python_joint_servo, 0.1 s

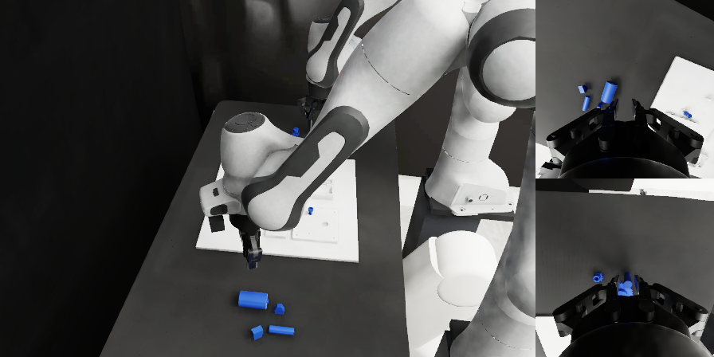R joints -6 13 -22 -149 15 160 2, 376 -471 44, 0 0 -100, -100 -4 0, 32. L joints -22 10 8 -138 -1 148 -81, 481 131 102, -1 2 -100, 38 -93 -2, 27. Camera 345 798 880, 11 -76 -64, -99 -15 0
right.servo_j([-0.100, 0.232, -0.388, -2.595, 0.262, 2.797, 0.028])
right.gripper.move(0.032)
left.servo_j([-0.386, 0.182, 0.134, -2.406, -0.014, 2.576, -1.413])
left.gripper.move(0.027)

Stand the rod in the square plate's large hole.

left.servo_j([-0.351, 0.102, 0.168, -2.505, -0.027, 2.606, -1.421])
